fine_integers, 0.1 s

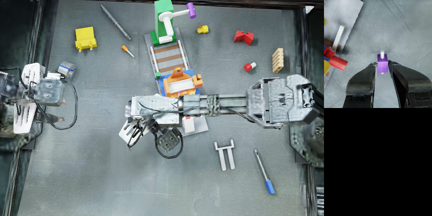R -3 63 34, 0 -3 -100, -77 64 -2, 15. L -17 253 218, -2 -48 -88, 100 0 -2, 33. Camera -184 7 948, 25 1 -97, 5 -100 1
-265,6339,3410,13206,-28371,485,1537,-1711,25254,21804,19369,19549,-5213,3300

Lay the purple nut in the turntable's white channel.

1807,5409,9641,11765,-29131,7,0,-1711,25254,21800,19376,19557,-5208,3390
